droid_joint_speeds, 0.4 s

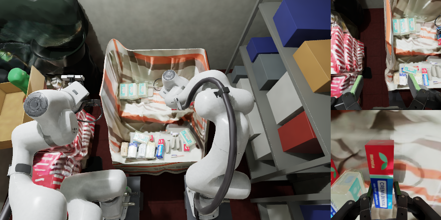R joints -11 35 25 -116 -47 149 -130, 607 -113 19, 18 -12 -98, 0 99 -12, 44. L joints 5 -64 7 -160 2 127 11, 350 313 404, 51 1 -86, 1 -100 -1, 91. Camera -82 -38 1125, 47 -1 -88, -3 -100 0

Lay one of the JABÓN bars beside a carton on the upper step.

[-0.16, -0.44, 0.27, -0.32, 0.26, -0.12, -0.09, 0.33, 0.00, 0.00, 0.00, 0.00, 0.00, 0.00, 0.00, 0.00]
